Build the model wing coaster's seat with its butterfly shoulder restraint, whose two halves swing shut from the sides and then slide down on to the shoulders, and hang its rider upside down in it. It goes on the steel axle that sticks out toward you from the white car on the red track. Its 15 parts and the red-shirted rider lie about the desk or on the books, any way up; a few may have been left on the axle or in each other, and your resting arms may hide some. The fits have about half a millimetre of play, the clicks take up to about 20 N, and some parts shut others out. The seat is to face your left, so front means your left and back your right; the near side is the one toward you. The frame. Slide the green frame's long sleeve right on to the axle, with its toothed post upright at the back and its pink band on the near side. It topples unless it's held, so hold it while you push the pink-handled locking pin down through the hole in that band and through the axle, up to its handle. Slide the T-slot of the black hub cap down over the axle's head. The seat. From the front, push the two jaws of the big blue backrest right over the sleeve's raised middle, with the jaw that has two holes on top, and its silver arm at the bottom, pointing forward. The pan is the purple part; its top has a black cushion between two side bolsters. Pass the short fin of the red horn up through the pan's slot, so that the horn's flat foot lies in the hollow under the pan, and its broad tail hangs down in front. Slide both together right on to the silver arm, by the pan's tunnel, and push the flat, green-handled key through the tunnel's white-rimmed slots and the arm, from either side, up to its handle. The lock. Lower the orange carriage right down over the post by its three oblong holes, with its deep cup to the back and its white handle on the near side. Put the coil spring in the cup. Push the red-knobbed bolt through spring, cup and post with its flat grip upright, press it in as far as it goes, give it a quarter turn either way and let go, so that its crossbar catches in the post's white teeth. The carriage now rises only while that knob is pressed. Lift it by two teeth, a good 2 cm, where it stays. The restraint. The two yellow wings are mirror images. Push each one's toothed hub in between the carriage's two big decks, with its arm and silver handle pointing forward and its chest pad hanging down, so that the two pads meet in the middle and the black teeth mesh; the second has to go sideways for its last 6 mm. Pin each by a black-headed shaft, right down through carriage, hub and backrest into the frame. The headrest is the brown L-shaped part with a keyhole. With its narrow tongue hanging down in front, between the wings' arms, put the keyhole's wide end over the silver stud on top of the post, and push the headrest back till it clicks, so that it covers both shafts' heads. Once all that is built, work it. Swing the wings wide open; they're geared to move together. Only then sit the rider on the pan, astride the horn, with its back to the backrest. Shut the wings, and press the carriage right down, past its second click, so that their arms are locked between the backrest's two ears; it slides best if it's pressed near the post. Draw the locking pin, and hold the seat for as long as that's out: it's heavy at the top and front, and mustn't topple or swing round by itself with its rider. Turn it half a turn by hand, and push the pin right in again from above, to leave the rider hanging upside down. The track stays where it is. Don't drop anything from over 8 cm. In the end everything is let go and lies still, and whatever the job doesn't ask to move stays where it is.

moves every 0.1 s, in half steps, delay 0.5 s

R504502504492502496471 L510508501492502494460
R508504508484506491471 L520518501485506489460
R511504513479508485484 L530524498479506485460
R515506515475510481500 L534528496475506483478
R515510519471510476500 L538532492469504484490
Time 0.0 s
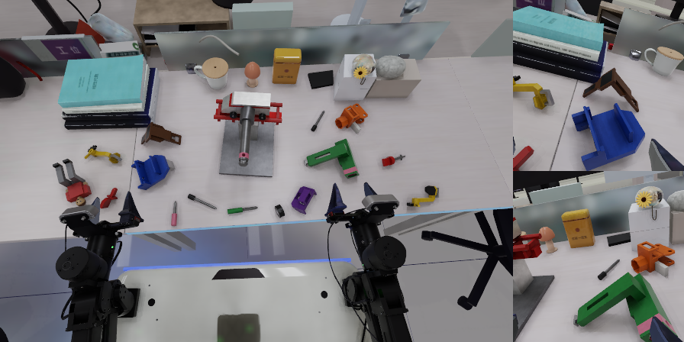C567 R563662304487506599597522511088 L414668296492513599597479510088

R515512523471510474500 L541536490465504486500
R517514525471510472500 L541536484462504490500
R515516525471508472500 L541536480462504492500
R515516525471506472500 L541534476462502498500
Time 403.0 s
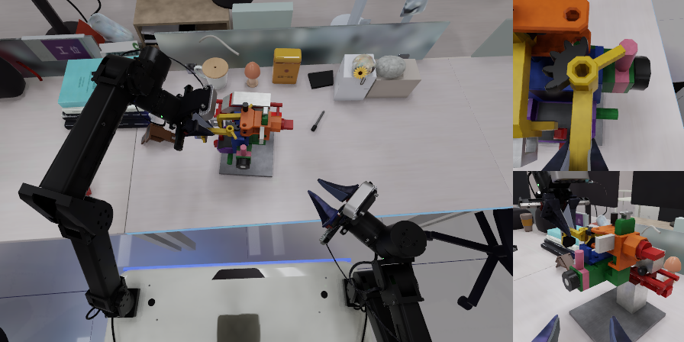C567 R534640294425499566566503575034 L478647330569572495494499400012

L516502503
L518500503
L520500503
L516500505
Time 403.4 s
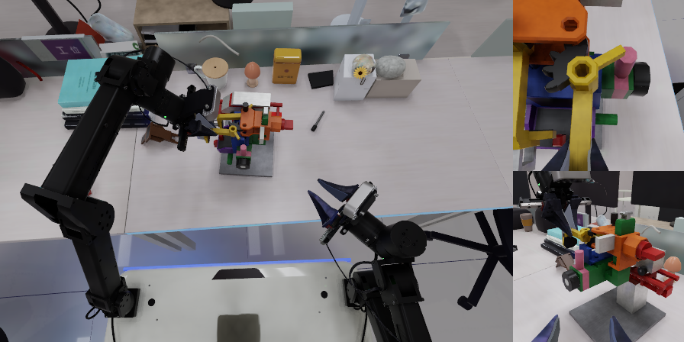C567 R534640294425499566566503575034 L480647329569572495495499400012

L518502505
L520502505
L522500503
L516500503
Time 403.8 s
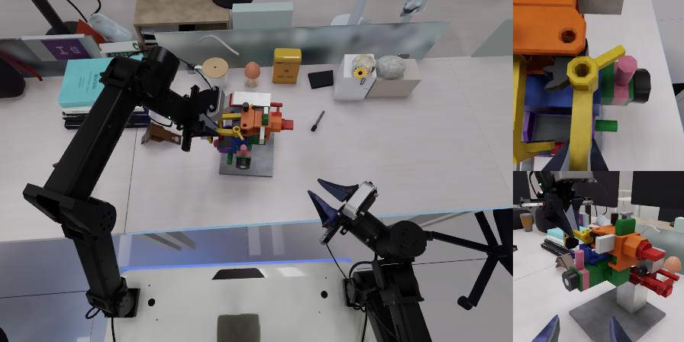C567 R534640294425499566566503575034 L482647329568573496495499400012

L510500505
L508500504
L506500504
L506500504
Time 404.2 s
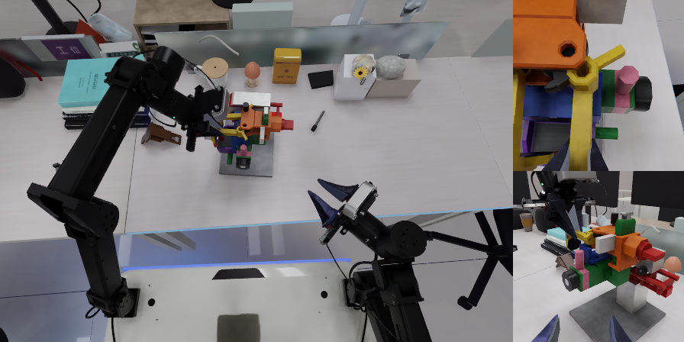C567 R534640294425499566566503575034 L484647329568573496495499400012

L506500504
L506500502
L504500500
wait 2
L502500502
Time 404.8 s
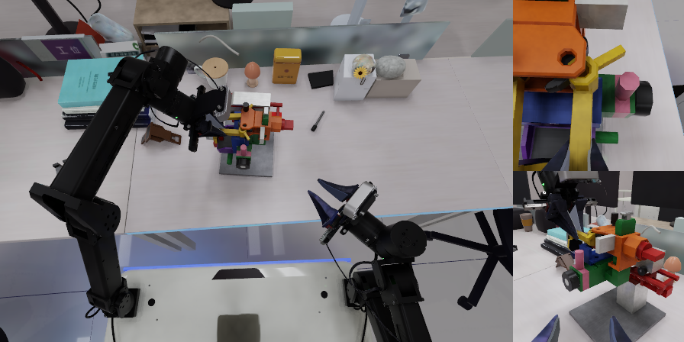C567 R534640294425499566566503575034 L485647329568573496495499400012

L500500504
L500500506
L498500506
L498500506
L498498506
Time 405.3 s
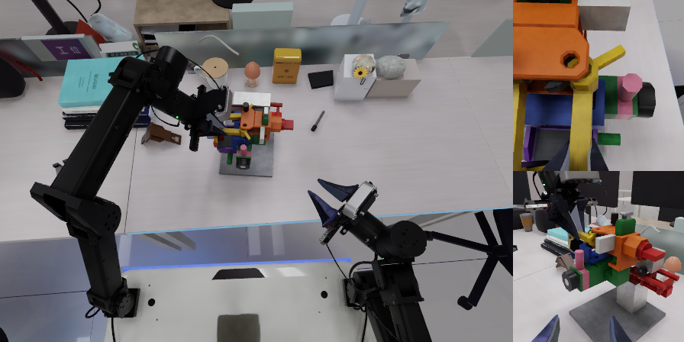C567 R534640294425499566566503575034 L485647330569572496495500400012

L498498504
hold
hold
hold
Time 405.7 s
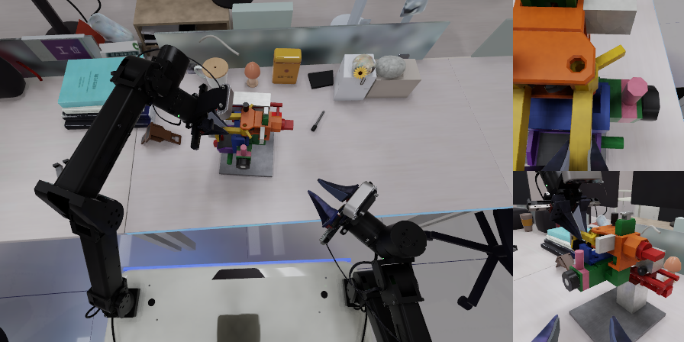C567 R534640294425499566566503575034 L486647331569572496494499400012

hold
L498500500500500500514
L498500498500500500512
L498500498500500500508
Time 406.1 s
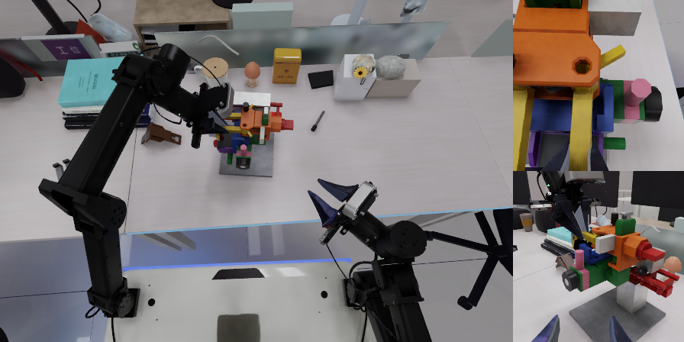C567 R534640294425499566566503575034 L486647331569572495494499400012

hold
hold
hold
hold
hold
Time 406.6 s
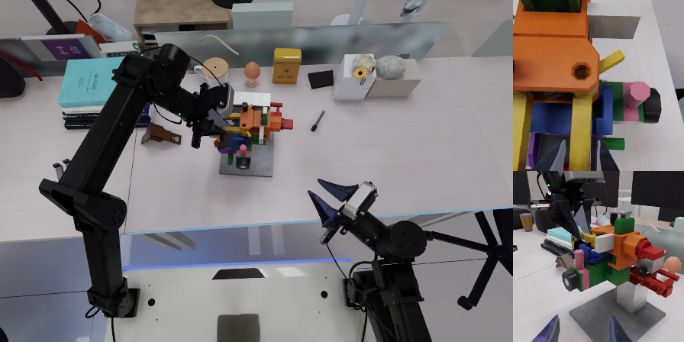C567 R534640294425499566566503575034 L487647331570572495494498400022

hold
hold
R503498512492504502496 L482482503
R507494524484508503500 L464462502504500498500
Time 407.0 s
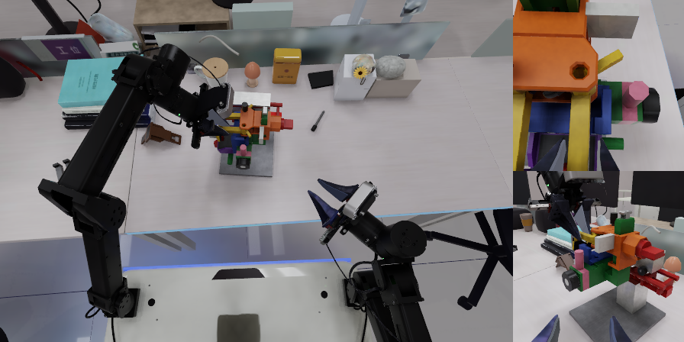C567 R534640294425499566566503575034 L486647331570572495494499400022

R512490539478514507500 L456452504504488494500
R514490545474516507500 L462452506505478490500
R515494551468518506500 L472448505511470483500
R515496553466520506500 L478452505513468479500
R515504555466522506500 L478458503513466477500
R515506557468522506500 L478464497511468475500
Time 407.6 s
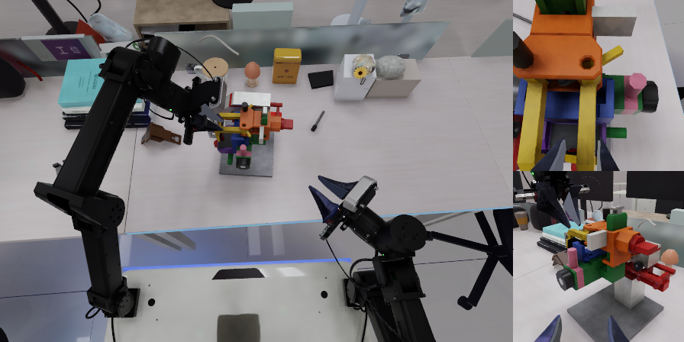C567 R535640298429504570570510571032 L480641332570572499497502400022

R515510557468522504500 L475468489511468473500
R515510555468522504500 L473472483511470473500
R515514555468522502500 L473478475514472471500
R515518555468522502500 L472484468514472469500
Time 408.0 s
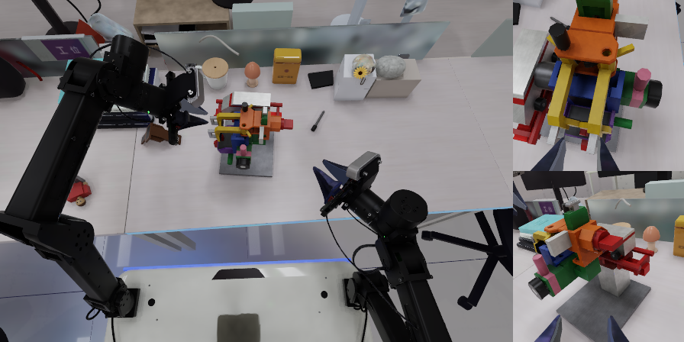C567 R538639309438518577578526557032 L474633331574564519517509402022

R515524553468524500500 L472490461514474467500
R515526553468524500500 L470494456514476467500
R515530551470524498500 L472502453514480467500
R516530547472524497500 L475510449516482467500
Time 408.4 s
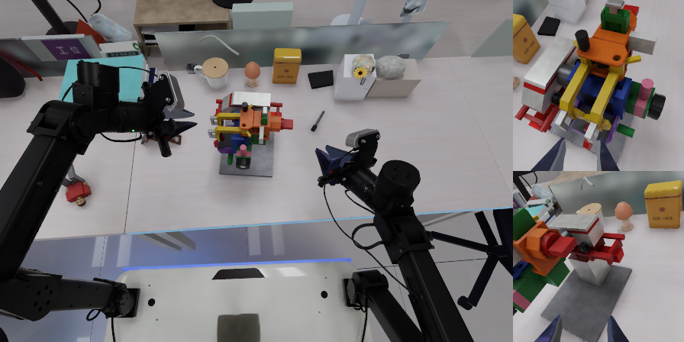C567 R542643322451536579585539535032 L467629325577548541541512410022

R510520531482516497500 L484504467511488475500
R509520526484514497500 L486506467511492477500
R510524533480516497500 L482520457511490475500
R510524531482516497500 L484522457509492476500
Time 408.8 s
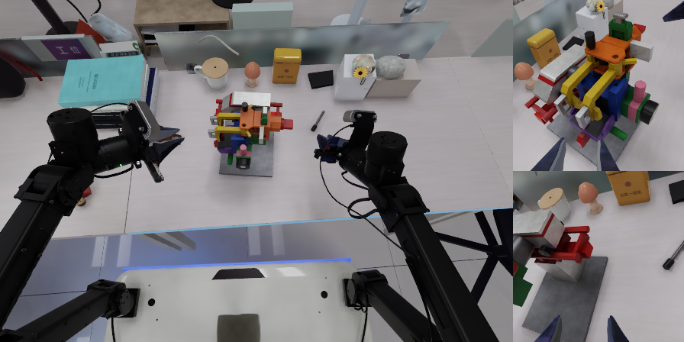C567 R545648332463551577589542515032 L462631315577531555555510417022

R510530533480518495500 L486520459511494477500
R510534539478520493500 L484528453513494475500
R509526528482516493500 L490522465509496480500
R510534531480518491500 L495500488505498488500
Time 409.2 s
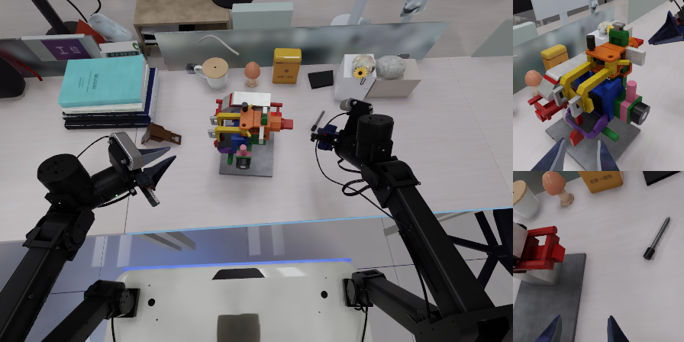C567 R547654338472563573591541499032 L458635306576515563563506423022

R510542541479522489500 L498490502
R507532526484516491500 L500496504
R507534522485516489500
R504538536483520487500
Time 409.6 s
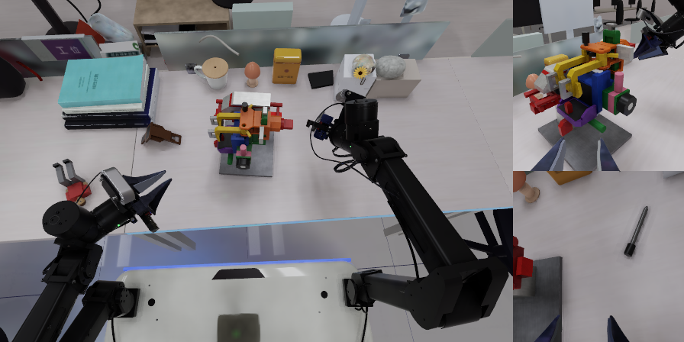C567 R549661345484573566592535484032 L456641297575501567566503425022

R505536526485516489500
R503538518485514487500
R503534526489514485500
R501538524489512485500
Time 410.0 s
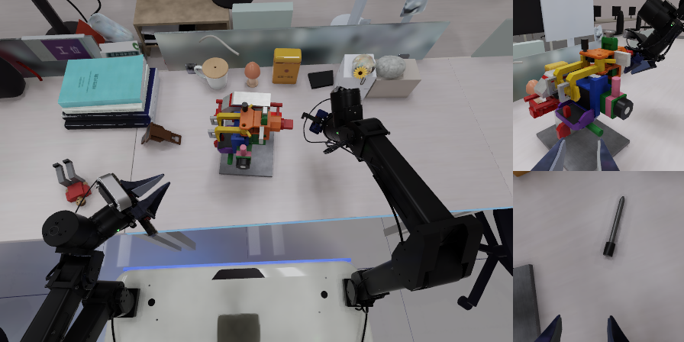C567 R551668352496581559592526471032 L455640297574498567567502426022

R501526512491510489500
R501518510492508492500
R499516510494506492500
R500516508494506492500
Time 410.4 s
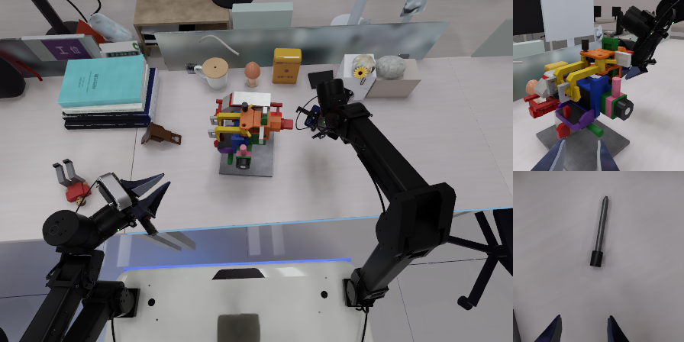C567 R551677358508586550590515460032 L455640297574498567567502426022

R500512506496504492500
R500508504496504494500
R500508504496504494500
R500508504496504494500
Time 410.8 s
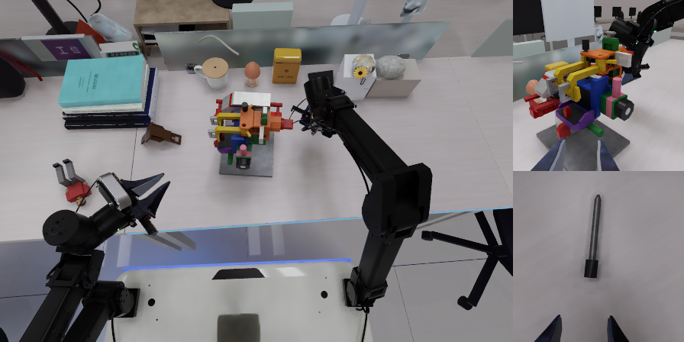C567 R551683361516588544589507455032 L455640297574498567567502426022

R500508504498504494500
R502504502498504496500
hold
R502494498
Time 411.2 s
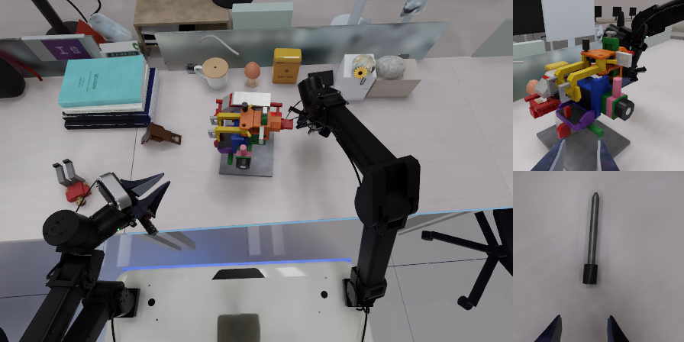C567 R550686362519589542588503453032 L455640297574498567567502426022

R502494498
R502494498
R500496498
hold
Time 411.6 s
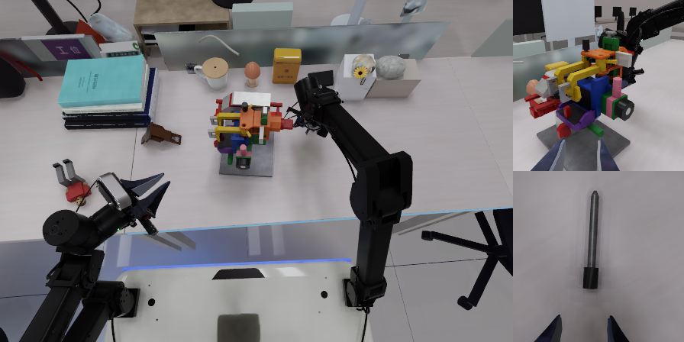C567 R550688363522589540588501452032 L455640297574498567567502426022

hold
hold
hold
R505520510
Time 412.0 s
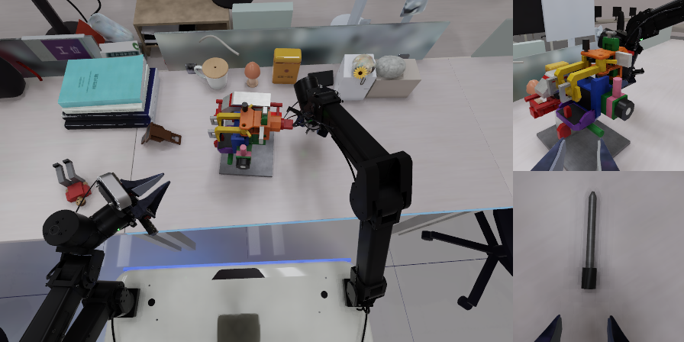C567 R551688363522589540587500451032 L455640297574498567567502426022

R509536520502500498500
R507536518
R507534514
R509530516
R511532515
R509526512
R506518508
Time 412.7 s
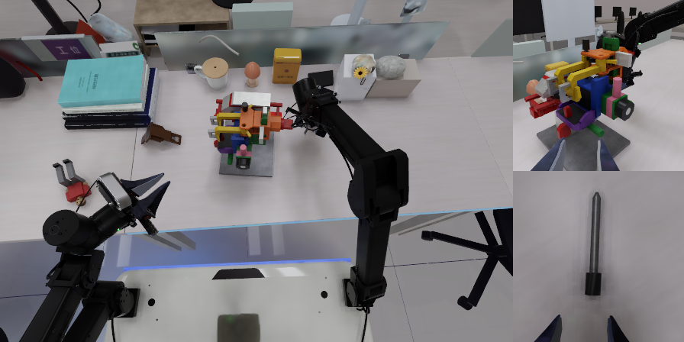C567 R550692365523588541587500451032 L455640297574498567567502426022

R504516508
R504516508
R506520508
R506518508
